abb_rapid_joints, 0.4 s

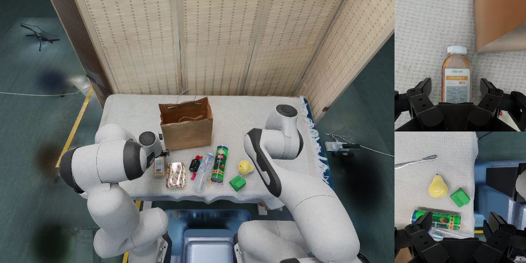R joints 1 -40 -1 -153 1 112 46, 326 -245 306, -4 3 -100, -100 2 4, 85. L joints 24 8 -15 -157 39 178 -83, 436 256 70, 23 3 -97, 13 -99 0, 74. Camera -131 27 1205, 55 1 -84, 4 -100 1
T_ROB_R: MoveAbsJ [0.8,-39.6,-1.0,-153.2,1.1,111.6,46.0], vmax, fine, tool0;
T_ROB_R: g_MoveTo 85.0;
T_ROB_L: MoveAbsJ [23.6,7.6,-15.2,-157.0,38.9,177.5,-82.6], vmax, fine, tool0;
T_ROB_L: g_MoveTo 73.8;

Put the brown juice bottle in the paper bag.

T_ROB_L: MoveAbsJ [14.0,12.4,-3.3,-154.0,52.6,180.3,-94.5], vmax, fine, tool0;
T_ROB_L: g_MoveTo 74.0;
